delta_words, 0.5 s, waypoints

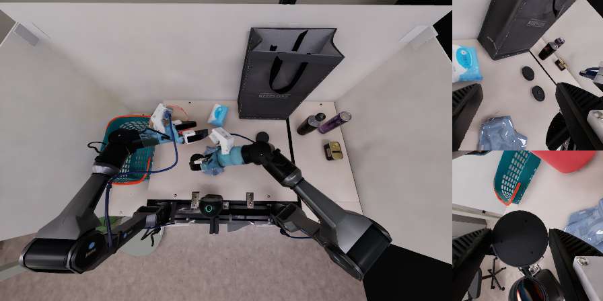R -95 473 98, -81 59 2, 52 70 48, 74. L -107 453 225, 83 40 39, 56 -56 -61, 93. Camera 690, 0 96 28, 100 0 0

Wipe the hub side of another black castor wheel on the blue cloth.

R left 15 up 81 away 21 tipnear 16 cw 11 tipleft 16 close 18 L left 20 up 92 near 17 tipaway 2 ccw 9 tipright 14 open 1
